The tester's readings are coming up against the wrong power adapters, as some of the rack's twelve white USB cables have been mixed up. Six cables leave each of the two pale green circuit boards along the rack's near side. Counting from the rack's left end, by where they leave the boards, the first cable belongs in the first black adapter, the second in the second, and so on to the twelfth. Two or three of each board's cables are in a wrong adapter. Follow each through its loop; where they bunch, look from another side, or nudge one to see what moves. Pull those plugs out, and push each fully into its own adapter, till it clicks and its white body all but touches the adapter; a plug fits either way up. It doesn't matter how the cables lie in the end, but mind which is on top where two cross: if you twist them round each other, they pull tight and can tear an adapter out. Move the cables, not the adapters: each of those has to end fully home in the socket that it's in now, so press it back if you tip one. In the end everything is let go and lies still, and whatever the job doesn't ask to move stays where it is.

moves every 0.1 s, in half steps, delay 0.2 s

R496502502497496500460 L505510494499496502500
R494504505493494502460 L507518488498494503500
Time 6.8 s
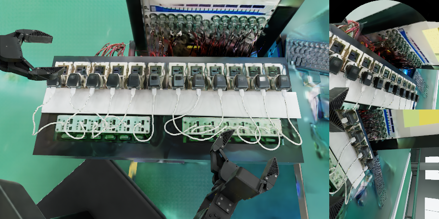C570 R565639281559528575579498438108e470629170 L435636343574557536544501410109e345601249

R495502506493492502460e547492475 L512522481496494502500e482474501
R495498506493492502460e553490470 L512524481496494502500e475468506
R495504504490492500460 L510528477495496504500
R494500508493492500467 L510526477496494502500
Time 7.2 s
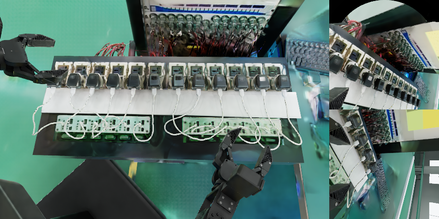C570 R564640281555533576581498442068e474629168 L437639342571558540548501412109e344599248

R494500508496492502480 L509518484e480478510
R495500506496492502492e533494490 L511518483496496502500e475474519
R496500505493494502500e537492488 L506524479496494505500
R496502505492492501500 L511522476496494502500
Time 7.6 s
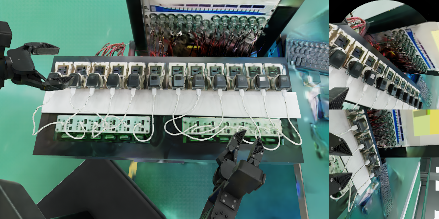C570 R562641282551537578584496447032e480628166 L439644339569559542552500414109e341596249

R494498508493492500500 L514522475496494502500e485488516
R492502507493492502500 L513522480495494504500e481486528
R491500508493490502500 L512524474495496504500
R498498506494494501500 L508518483496496502500
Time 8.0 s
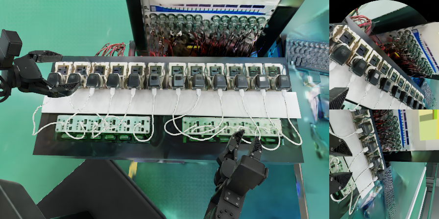C570 R561642283546543578587495451031e486626165 L440648336565562544556500417109e339594251

R498498506494492501500 L512514481496492502500
R491502508490490503500 L512514481496488502500e494504521
R491504508489488502500 L518510476496490502500e492504527
R490500513490488503500 L515516471494492505500
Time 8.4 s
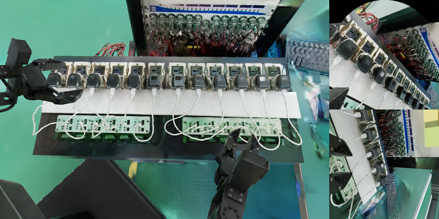C570 R559643284541548578590494457031e491626165 L442652332561565546561499421109e339595253

R494502508493492502500 L514508478496494502500
R494502508493490502500 L516504482496490499500e506516512
R488510509488486506500 L513508480495486504500e510524513
R490508510486486505500 L519508472494488505500
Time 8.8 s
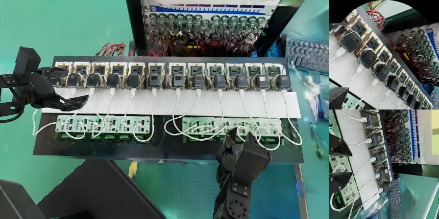C570 R557644286534554577593494464031e498625167 L444654328556568548567498425109e339597255

R494502511489488502500 L519502479496490502500
R493502510489488502500 L519500479494490501500e517526508
R490506510488488503500 L515504477495486504500e519530512
R490504510489486504500 L518504476495488504500
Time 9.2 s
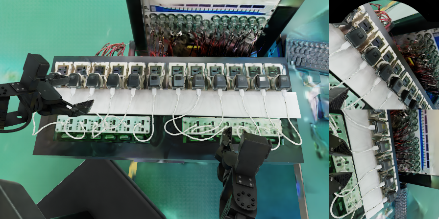C570 R555646287525562575596494473031e506623170 L446656324548571550573498432109e343603255

R492504511490488503500 L518506473493490502500
R497504508490490503500 L516502479494490501500e521526506
R491504508490490503500e540478510 L515502481496490502500e514522518
R495504506492492501500e540476508 L513504483496492502500
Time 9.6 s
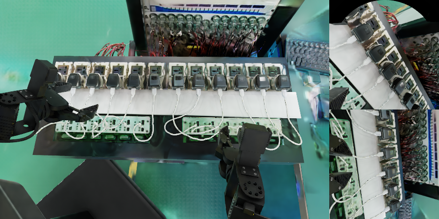C570 R553648288517568571598495482031e513620173 L448657319541575552579498439109e348608255

R499504504492492501500 L513504483496494502500
R498504503493492502500 L509504484496494502500e511518516
R496502505494492501500 L511504486496494502500e504514528
R498504503494496501500 L507504490499496502500
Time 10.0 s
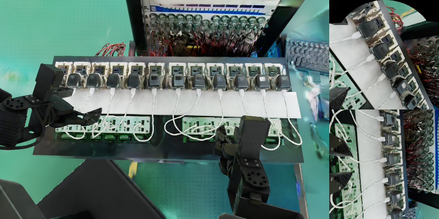C570 R551649290511572568599496488031e520617175 L450658316536577553583499444109e351612255

R498502503494496501500 L509502492497496500500
R496502505496494502500e525480504 L504502491499496502500e504510521
R496502505496494502500e527478501 L507502490497496500500e501510528
R502502501494496501500 L508504489496496502500
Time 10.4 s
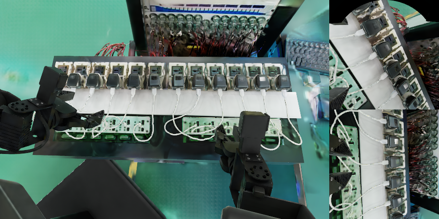C570 R550650290507575566600497492031e523615177 L451658314533578553585499448109e352614258

R498502503494496501500 L507502490
R498502503496496502500 L508502489499496502500e509510504
R498502503496496502500e522478501 L504504491499494502500e510510507
R498504503494496501500e524474501 L508504489497496500500
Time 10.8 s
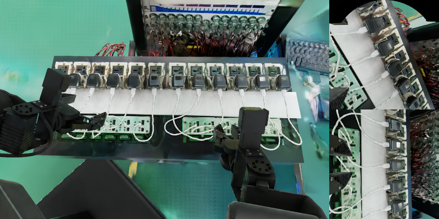C570 R549650291504577564600498496031e527611178 L452658312530579553587499451109e354616260

R503502502496496499500 L506502492499496502500
R500502503497494500500 L506502492499496502500
R499502502496496502500 L506502492499496502500
L504502495
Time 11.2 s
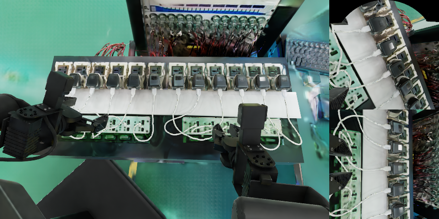C570 R548651291501579561600499499031e531608179 L453659310528580553589500454109e356618260

Re509490502
Re507490498
R504500498
hold
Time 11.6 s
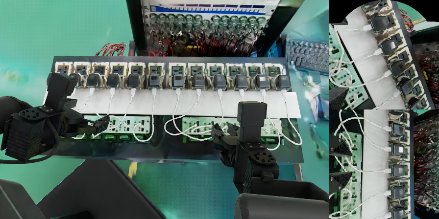C570 R548651292500580560600500500031e532607179 L453659310527581553589500455109e357618259

hold
hold
hold
hold
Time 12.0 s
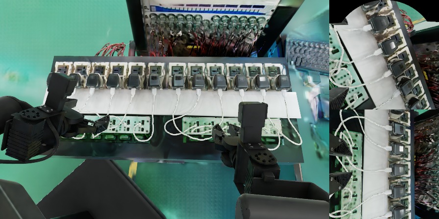C570 R548651291500580560600500500031e533606179 L453659310527581553589500455109e358618259

hold
hold
R503504512 L496502505500494500460
R505508524501498498500 L493504512500490500460
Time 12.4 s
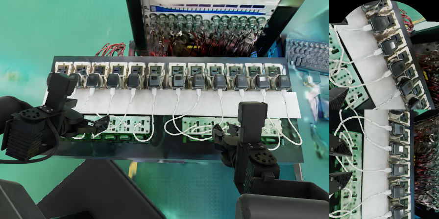C570 R548651291500580560600500500031e533606180 L453659310527581553589500455109e358618259

R501508531 L493504512500490500460
R501510528502498501500 L491504516502488501460
R500508530e512490514 L491504516503488500460
R501510528503498500500e513488513 L493506512501490498468e494500508
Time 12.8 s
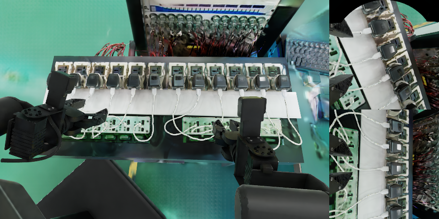C570 R549652296500579561600499501031e534606182 L452660312523580555592500461068e359619257

R506508525 L491506508500490500481e496500509
R505510524502498501500 L492506511500490500493
R500508530 L493504512501490498500
R503510530503498500500 L492504514501490498500
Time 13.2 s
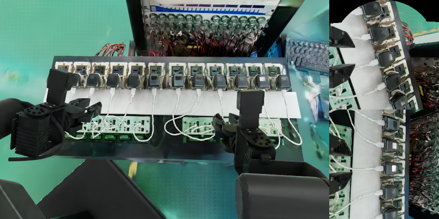C570 R550654301500578562600499502031e535605185 L450660315519580557595501468032e359619257

R500508530 L492506511500490500500
R501510528 L490508513502488501500
R500508530503498502500 L491506516503488500500
R500508530 L493504512501490498500e502504507
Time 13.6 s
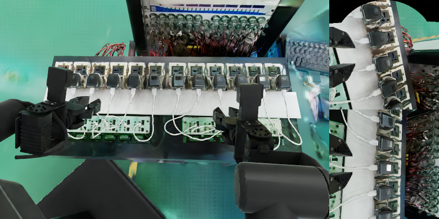C570 R551656307499578563600499503031e535605189 L449661317515579559597500476032e360619256

R502510527 L493504512500490500500e504504508
R500510530503498500500 L493506512500490500500
R500510530 L495506514501490498500
R499512527 L492504514503488500500
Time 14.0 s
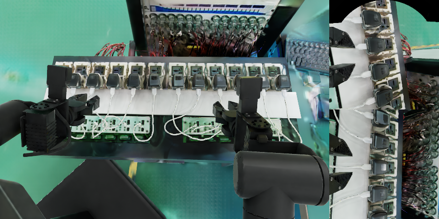C570 R552658312498576565600499503031e535606193 L447662320510578561599501483032e361620256

R500508530503498502500 L493504512503488500500
R501508528 L494504511500490500500
R502510524503498500500 L494504511500492500500e504506508
R498506519 L496502509501494498500e500504513
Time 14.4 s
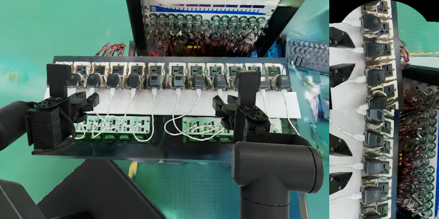C570 R552660318498575566600500504031e535606197 L445663323505578563600500491032e363620255

R497510513 L497508510501496498500
R497512513 L497514510500496500500
R496514512 L495514514502496501500
R497512510 L497512513500496500500
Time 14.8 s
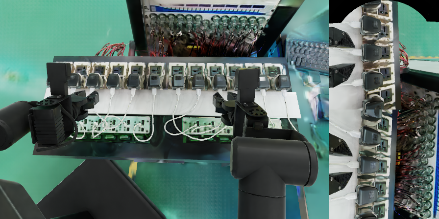C570 R553662321498574567600499505031e535606200 L444664325503577563600500496032e363621256

R497512510 L497510510500496500500
R497510510 L498510509501496498500
R497506508 L498508509e496502515
R496506505 L499508504e495502516
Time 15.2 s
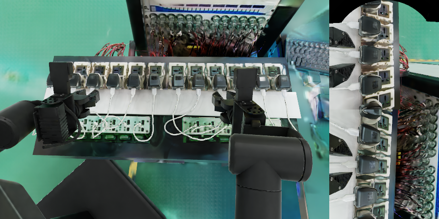C570 R553664323498575567600499505031e534607202 L444667327501577564600500499032e364622256

R496506505 L501508506
R496508505 L500510503
R495510506 L501510506
R496508505 L501508506
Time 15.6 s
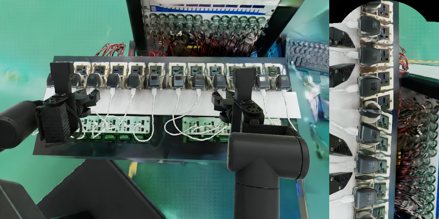C570 R553665324498574567600499505031e534607203 L444668328500577564600500500032e364622258

R496508505 L501508506
R498508506 L501508506
R495508506 L499510504
R495506506 L501510506
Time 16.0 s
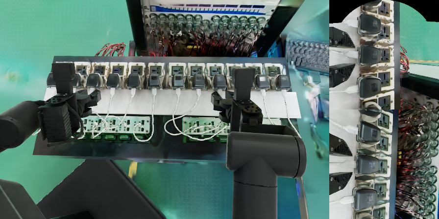C570 R553667325498575567600499505031e533608203 L444670329500577564600500499032e364622258

R496508505 L500510507e495502516
R496506505 L500506507e495502519
R496504502 L500504503
R496502502
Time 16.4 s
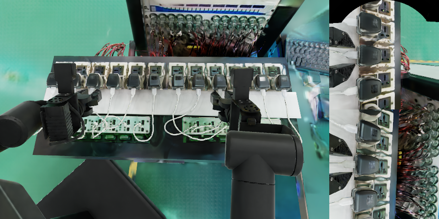C570 R553668325498574567600499505031e533608204 L444672330500577564600500500032e364622259

hold
hold
hold
hold
hold
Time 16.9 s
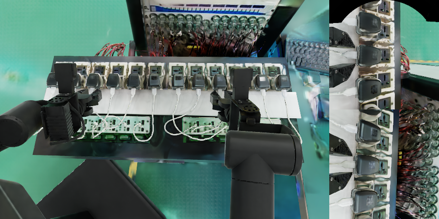C570 R553669326497574567600499505031e533608204 L444672330500577564600500499032e363623260

hold
R500500500500500500469 L500500500500500500469
R500500500500500500469 L500500500500500500469
R500500500500500500478 L500500500500500500478
R503500500500500500486 L500500500500500500486
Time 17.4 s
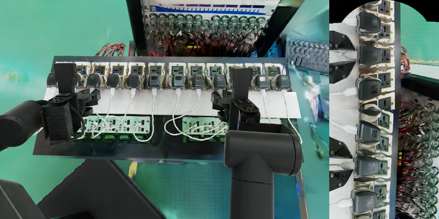C570 R552669326497574567600499505018e533608204 L444672330500577564600500499019e363623260

R503500500500500500486 L500500500500500500486
R503500500500500500486 L500500500500500500486
R504500488 L500500487
R504500475 L499500474
R504500478 L500500477
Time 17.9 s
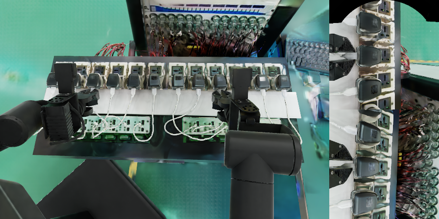C570 R552669326497574567600500506015e533608204 L444672330500577564600500500015e363622260

R503500477 L499500474
R503498472 L499500472
R504500478 L501500476
R489502492493502500490 L497500490494502501490
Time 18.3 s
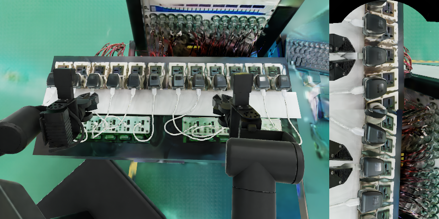C570 R552669321497574567600500506015e533608201 L444672325500577564600500499015e362621259

R474502501487502500490 L494502501490504500490
R465494513487500500490 L492500507490506500490
R470494513486500499490 L491500508492506501490
R469496511487498500490 L491500508493504502490
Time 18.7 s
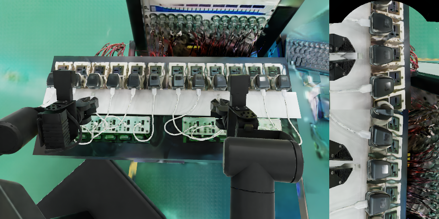C570 R550670319498579562600500504015e533608202 L444673323502580560600500497015e361621258

R477502510490498500490 L493498510492504501490
R482510507493500500490 L494498508492506501490
R486512505493500500490 L493498510494506501490
R486512502494500501490 L494498508494504501490
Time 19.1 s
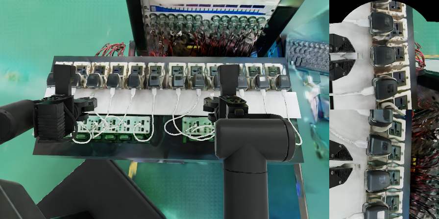C570 R545671321498584555600500504015e532608209 L442674323504584553600500492015e360621261

R489510504494500501490 L494498508494504501490
R489510502 L497498508494504501490
R490506503496500499490 L497498508
R494506501 L497502508497502500490
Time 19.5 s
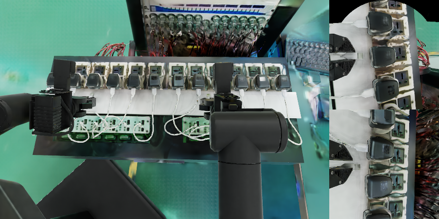C570 R543673321498586551600500504015e531608212 L442675323505587548599500488015e359621264

R496506502e508492503 L496506505e494500518
R502508501e510490497 L495508506497502500490
R506508499 L496510502
R503508500 L496510505497502500490
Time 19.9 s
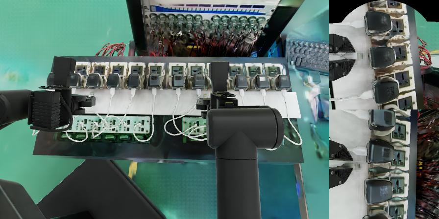C570 R541675321498587550600500504015e531608213 L441675324506589546599500487015e358621267

R501508498 L495510504
R501508498 L496508505496502502490
R500508497 L498506503
R498506496 L498506506
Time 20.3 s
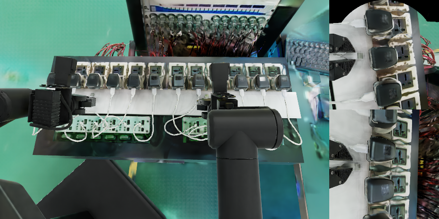C570 R542676322499587550600499504015e531608213 L441677324507590544599500485015e358621268

R497502498 L498508503
L499510502
L497510500
L498506499
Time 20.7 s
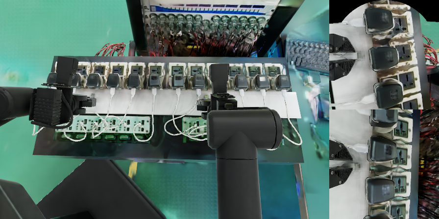C570 R542677321499587550600499504015e531608213 L441679325507590543599500485015e358621269

Re507492498 L497504500
Re507492498
R507498500
hold
